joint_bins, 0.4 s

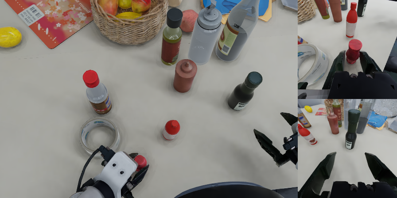R joints -2 -100 55 -22 73 -41 -4, 245 -221 81, 83 35 -43, 39 -92 0, 69. L joints -1 66 -27 -40 -43 20 -1, 208 62 38, 54 -66 -52, -77 -64 1, 30. Camera 99 58 668, 37 -4 -93, -12 -99 0

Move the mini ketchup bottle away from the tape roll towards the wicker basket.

128 128 128 128 128 128 128 218 127 151 153 100 91 145 141 70
